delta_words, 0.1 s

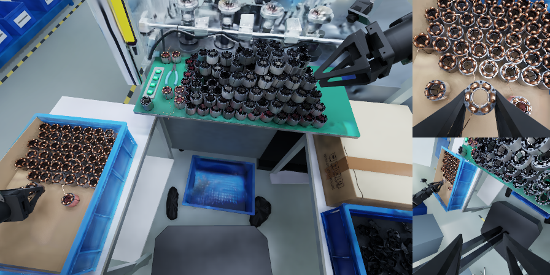R 234 257 285, -73 68 2, 65 68 33, 51. L -489 521 127, -4 74 67, 100 0 6, 34. Base. Camera 717, 0 87 50, 100 0 0

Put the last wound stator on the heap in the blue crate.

R right 0 tipaway 0 open 1 L down 20 tipaway 0 close 34 B500500500
